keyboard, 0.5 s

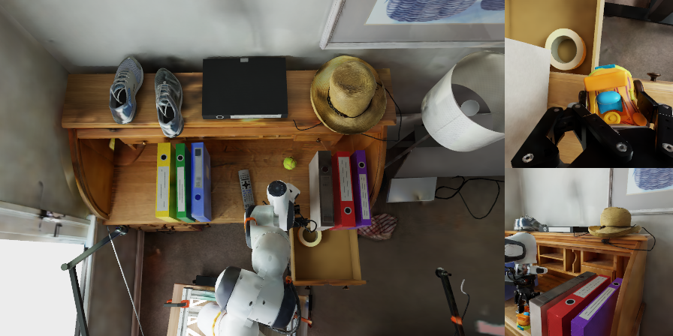R 147 1530 164, 17 97 -19, -98 16 -9, 68. Camera 1794, 0 97 25, 100 0 0

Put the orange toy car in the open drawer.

> d61 f32 s148 i4 e5 j4 x40
